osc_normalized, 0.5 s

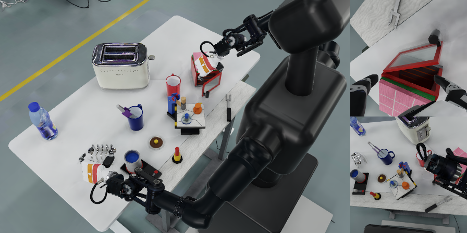R 395 -210 140, -3 -41 -91, 55 76 -36, 78, tips -15 82 203, -18 182 213, -23 117 143, -43 121 142, -62 127 142. L 499 400 125, 59 -69 -42, 76 65 0, 88, tips -1 93 182, 5 204 188, 14 135 130, 34 139 128, 53 146 127. Camera -84 644 1135, 37 -46 -81, -78 -63 0

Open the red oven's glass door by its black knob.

[0.025, -0.109, -0.151, 0.215, 0.225, -0.311, -0.63, 0.000, 0.000, 0.000, 0.000, 0.000, 0.000, 0.000, 0.000, 0.000, 0.000, 0.000, 0.000, 0.000, 0.000, 0.000, 0.000, 0.000, 0.000, 0.000, 0.000, 0.000, -1.00, 0.000, 0.000, 0.000, 0.000, 0.000, 0.000, 0.000, 0.000, 0.000, 0.000, 0.000, 0.000, 0.000, 0.000, 0.000]
